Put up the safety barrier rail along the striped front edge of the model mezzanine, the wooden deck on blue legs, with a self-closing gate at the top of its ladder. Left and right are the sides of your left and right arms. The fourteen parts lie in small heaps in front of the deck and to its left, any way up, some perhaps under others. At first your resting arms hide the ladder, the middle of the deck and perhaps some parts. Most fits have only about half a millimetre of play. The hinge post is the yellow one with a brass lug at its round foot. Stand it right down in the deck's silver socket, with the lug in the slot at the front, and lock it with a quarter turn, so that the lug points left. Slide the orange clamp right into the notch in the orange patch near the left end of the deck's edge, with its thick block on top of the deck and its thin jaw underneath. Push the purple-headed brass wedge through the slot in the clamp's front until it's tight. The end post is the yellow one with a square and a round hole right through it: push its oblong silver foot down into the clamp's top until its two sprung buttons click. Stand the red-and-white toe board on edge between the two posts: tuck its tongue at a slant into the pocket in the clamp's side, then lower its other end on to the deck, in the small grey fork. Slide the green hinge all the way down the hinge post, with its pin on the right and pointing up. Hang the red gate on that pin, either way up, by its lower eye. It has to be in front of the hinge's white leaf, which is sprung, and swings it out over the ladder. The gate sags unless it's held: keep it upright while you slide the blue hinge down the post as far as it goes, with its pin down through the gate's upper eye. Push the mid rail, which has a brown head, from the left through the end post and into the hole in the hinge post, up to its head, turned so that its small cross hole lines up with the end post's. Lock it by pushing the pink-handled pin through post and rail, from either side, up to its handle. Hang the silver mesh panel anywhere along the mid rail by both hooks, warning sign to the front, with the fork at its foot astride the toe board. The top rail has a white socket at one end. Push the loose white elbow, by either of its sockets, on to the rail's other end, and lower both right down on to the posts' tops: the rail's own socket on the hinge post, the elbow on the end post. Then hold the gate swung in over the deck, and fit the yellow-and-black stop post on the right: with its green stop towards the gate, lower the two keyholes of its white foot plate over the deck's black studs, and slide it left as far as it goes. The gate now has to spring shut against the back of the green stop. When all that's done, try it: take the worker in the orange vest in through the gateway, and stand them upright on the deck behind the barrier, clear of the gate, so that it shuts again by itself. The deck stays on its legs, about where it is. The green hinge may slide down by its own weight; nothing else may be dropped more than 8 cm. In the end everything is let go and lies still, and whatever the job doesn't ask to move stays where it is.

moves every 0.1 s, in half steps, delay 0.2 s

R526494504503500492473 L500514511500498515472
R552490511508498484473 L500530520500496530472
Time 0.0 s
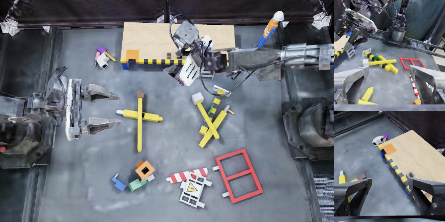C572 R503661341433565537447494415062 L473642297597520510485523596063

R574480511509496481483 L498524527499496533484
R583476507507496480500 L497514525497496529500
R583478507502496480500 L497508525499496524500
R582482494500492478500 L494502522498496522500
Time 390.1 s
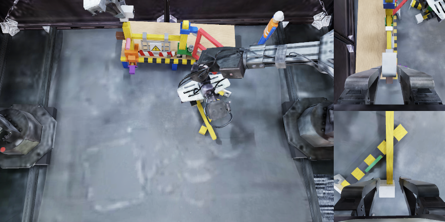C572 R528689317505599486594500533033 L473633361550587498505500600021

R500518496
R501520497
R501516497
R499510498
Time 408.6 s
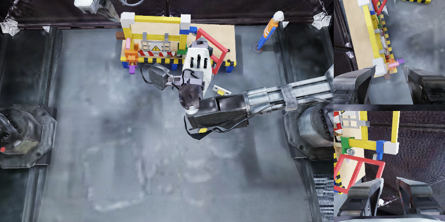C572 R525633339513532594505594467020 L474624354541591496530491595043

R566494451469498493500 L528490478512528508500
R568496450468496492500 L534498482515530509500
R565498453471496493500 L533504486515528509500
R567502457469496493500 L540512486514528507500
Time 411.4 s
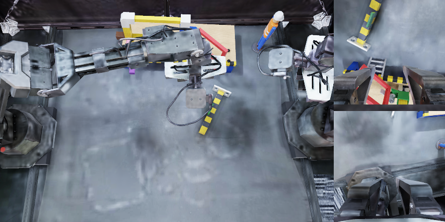C572 R587646316504600507484508402020 L523663327513598512599487500043

R490508502493502503500 L536532452512530504500
R490506498494498502500 L531528459512528504500
R491506499 L533528454512530504500
R491506499 L532530452514532503500
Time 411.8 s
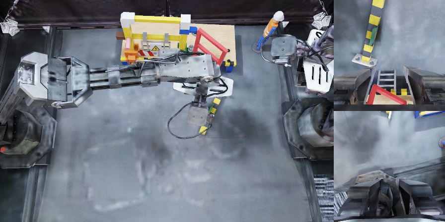C572 R587646318500600502477502403020 L528672320511598516598492482043

R492508501 L528526458512526502500
R494506500 L524524460512524502500
R497504499 L524518468509522501500
L520516474509518501500
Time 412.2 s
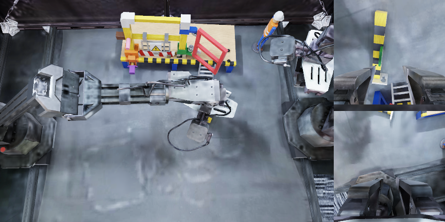C572 R586647318499600501477501403020 L533680313511597520594496466043

L517508478508514499500
L512506488506510498500
L511502495503508497500
L509502501
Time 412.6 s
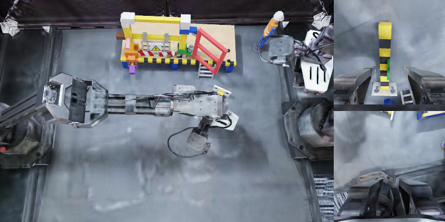C572 R586647318499600500478500403020 L535686308511597522591499458043

L505502502
L503502503
L502504506
L502502506
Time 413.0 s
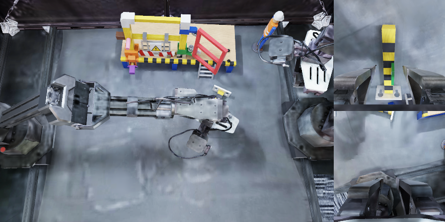C572 R586647318499600500478500403020 L536688308512597522590499455043

L500496506
L500492504
L500490504
L499490503
